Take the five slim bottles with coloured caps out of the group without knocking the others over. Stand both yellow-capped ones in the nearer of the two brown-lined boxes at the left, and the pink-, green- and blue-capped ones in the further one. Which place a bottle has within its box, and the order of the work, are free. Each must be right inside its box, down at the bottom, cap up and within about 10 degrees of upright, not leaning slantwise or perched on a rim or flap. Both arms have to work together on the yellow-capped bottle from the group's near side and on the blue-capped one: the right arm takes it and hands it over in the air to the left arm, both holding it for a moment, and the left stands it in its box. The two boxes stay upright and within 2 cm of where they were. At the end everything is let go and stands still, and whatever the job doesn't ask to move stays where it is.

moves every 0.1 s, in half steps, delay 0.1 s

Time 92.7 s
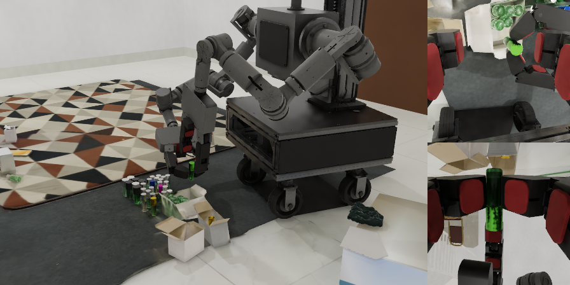C520 R476689678530535411595501533002e496622809 L477666666489595528459470586106e539593603

L496498508501506502500
L494498508501506502500
L494496508501506502500
L494496508501506502500
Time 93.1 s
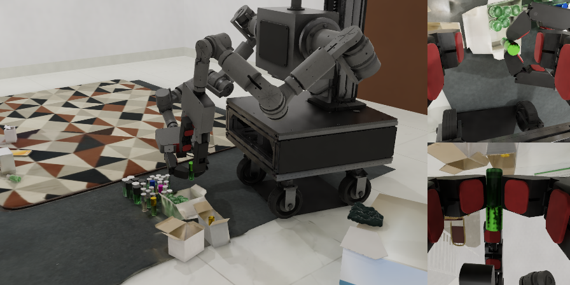C520 R476689677530534411595499532002e496622808 L476666667489595529463469588106e539592603

L496498508
L495498506503504501500
L497498505e501492489
L498498507501504502500
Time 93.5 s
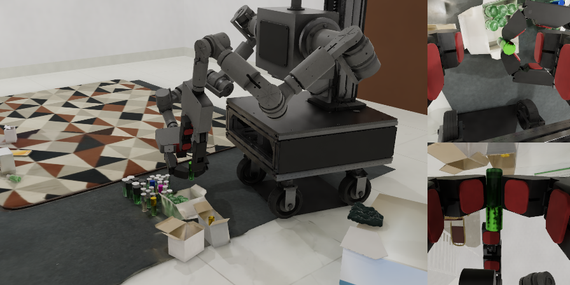C520 R476689677530534411595499532002e496622808 L475665669489595530467468589106e538592604

L497498505
L497498503501504502500
L497498503
L497498505501504502500
